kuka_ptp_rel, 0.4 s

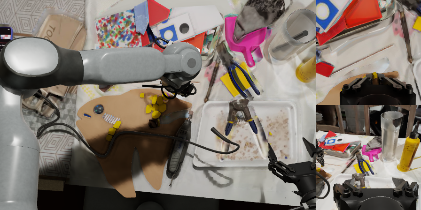R joints 43 -63 -107 138 40 -21 -18, 284 -337 199, 76 20 -61, 25 -97 -1, 89. L joints -19 -81 85 -77 -152 37 -57, 424 -44 44, 1 0 -100, -40 -92 0, 13. Camera 169 -16 1230, 17 2 -99, 10 -100 0

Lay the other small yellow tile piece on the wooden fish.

L: PTP_REL {A1 2.45, A2 0.81, A3 -1.84, A4 -2.88, A5 1.07, A6 -2.20, A7 -2.88}
L: GRIP(10.7)
